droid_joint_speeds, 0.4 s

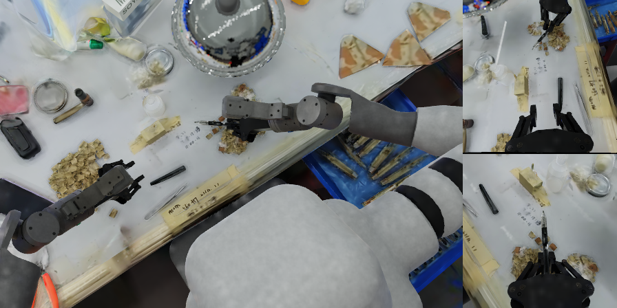R joints -6 54 -35 -119 25 34 10, 330 -117 50, 46 51 -73, 80 -59 9, 9. L joints -46 72 78 -108 -32 3 -37, 344 126 107, 14 -74 -66, -98 -3 -17, 29. Camera 107 29 1121, 15 -10 -98, -55 -83 0

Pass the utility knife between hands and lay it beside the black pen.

[0.43, -0.14, -0.28, 0.14, -0.24, 0.03, 0.38, 1.00, 0.00, 0.00, 0.00, 0.00, 0.00, 0.00, 0.00, 0.59]
